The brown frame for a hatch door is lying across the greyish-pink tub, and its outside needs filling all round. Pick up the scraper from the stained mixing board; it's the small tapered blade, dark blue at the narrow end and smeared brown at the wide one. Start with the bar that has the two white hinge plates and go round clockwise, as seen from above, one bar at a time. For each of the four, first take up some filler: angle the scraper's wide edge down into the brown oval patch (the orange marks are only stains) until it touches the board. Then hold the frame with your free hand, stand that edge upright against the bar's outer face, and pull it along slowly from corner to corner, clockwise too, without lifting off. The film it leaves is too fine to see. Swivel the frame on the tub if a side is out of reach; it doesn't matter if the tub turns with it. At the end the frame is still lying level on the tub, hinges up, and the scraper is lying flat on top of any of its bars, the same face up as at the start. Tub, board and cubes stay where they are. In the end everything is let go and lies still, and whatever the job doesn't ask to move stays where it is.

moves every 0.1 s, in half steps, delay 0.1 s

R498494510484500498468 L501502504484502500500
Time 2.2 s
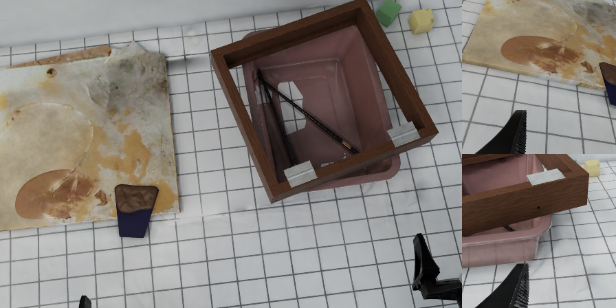C571 R577702291489534594599509509100 L431707266493542591597481516100

R497486522469498493468 L505504509466504499500
R490460553457496489482 L511504522449508500500
R485440583453492487500 L515502533441512503500
R479436610458488485500 L525506550436518506500
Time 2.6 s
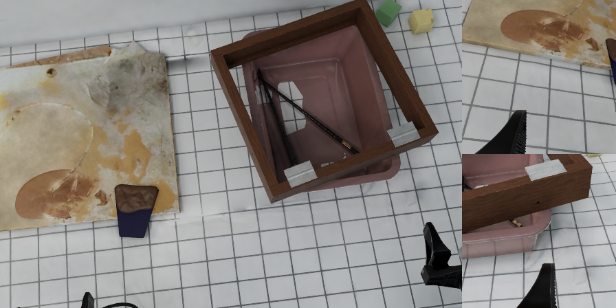C571 R576698296489550586599507508069 L432709268496560580597484517100

R477440626464486484500 L531506561436522506500
R475466636466484487500 L542512581438528511500
R476488642465484489500 L548518594438532511500
R474508644469482489500 L559524614444536512500
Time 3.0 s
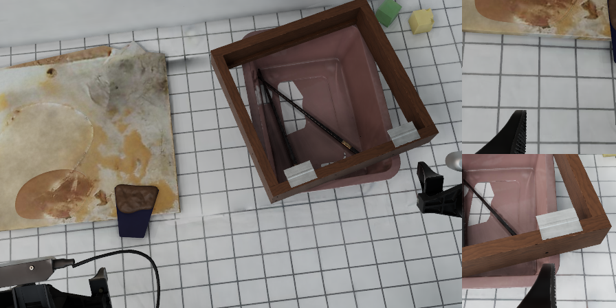C571 R572689317488568572599502515069 L437710278500585553599494509100

R474516642475482492500 L566528625448538512500
R476520642481480493500 L569534632454536511500
R476516644486480496500 L571536632460536508500
R476516644490478497500 L560566608454534507500
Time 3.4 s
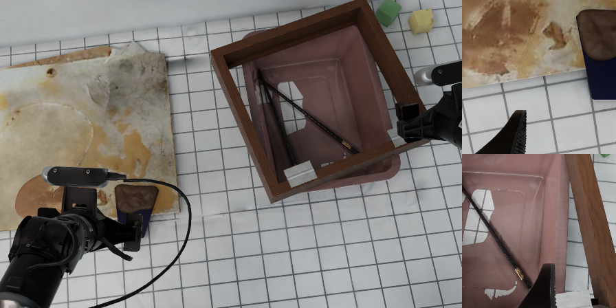C571 R568692341484578560597500525069 L447716300501597526600501490100

R476516644494478497500 L550596585448532508500
R486512593498486498500 L532576543461522506500
R495508544498492498500 L517542511477512503500
R500504510 L509508497490504500500
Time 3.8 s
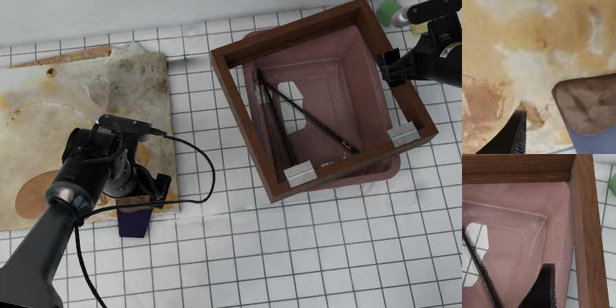C571 R564694362479580556594500535069 L453729314499600502597501475100

R502502502 L508498499
R504502503 L508498499
R504502503 L509500497
L507500497
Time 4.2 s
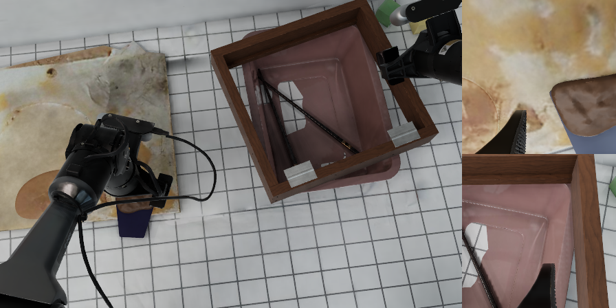C571 R564694362479580556593500535069 L454729314499600501597501474100

L504500499
hold
hold
hold
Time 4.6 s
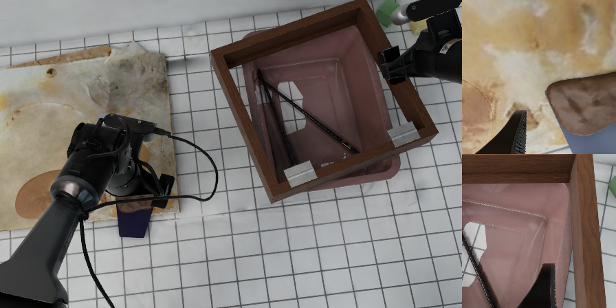C571 R564694362479581555593500536069 L454729314500600500597501474100

L500506500
L500510500
L500514500
L500518500
L500520498
L500522500
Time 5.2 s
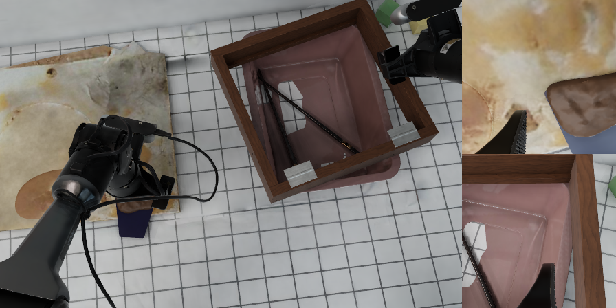C571 R564694363479581555593500536069 L454730314499600499597500474100

L500520502
L500518502
L500516502
L500516500
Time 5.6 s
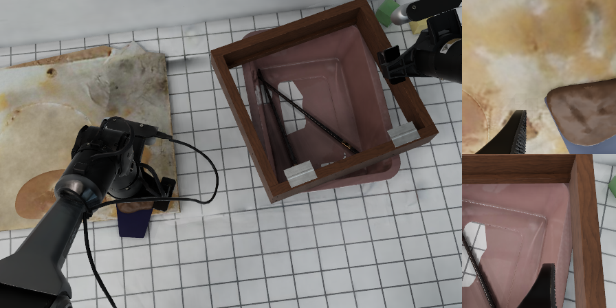C571 R564694363479581555593500536069 L454732314499600499597500474100

L500516500
L500518500
L500518502
L500518502
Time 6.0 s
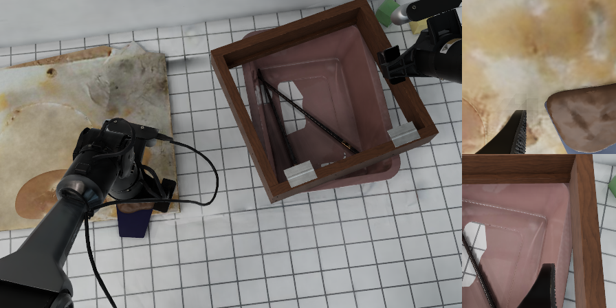C571 R564694363479581555593500536069 L454734313499600499597500474100

L500516502
L500516500
L500516500
L500516500
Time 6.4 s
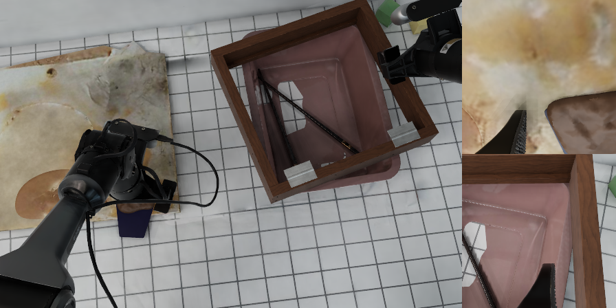C571 R564694363479581555593500536069 L454736314499600499597500474100

L500500500
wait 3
L500504500500500500495
L500506500500500500495
L500506500500500500492
L500506498500500500492
